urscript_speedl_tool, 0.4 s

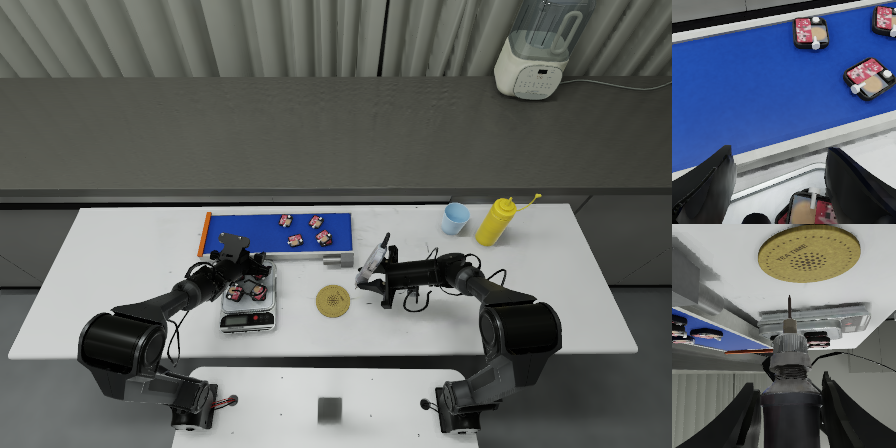R 65 805 396, -84 51 16, -19 -1 -98, 33. L -226 839 483, 21 67 71, 95 1 -30, 50. Camera 933, 0 82 57, 100 0 0

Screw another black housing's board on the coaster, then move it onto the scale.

speedl(in_tool([0.000, 0.000, 0.000, 0.00, 0.00, 0.00]), a=5) # right
rq_move(234) # right
speedl(in_tool([0.103, 0.020, 0.096, 0.04, -0.07, -0.03]), a=5) # left
rq_move(123) # left
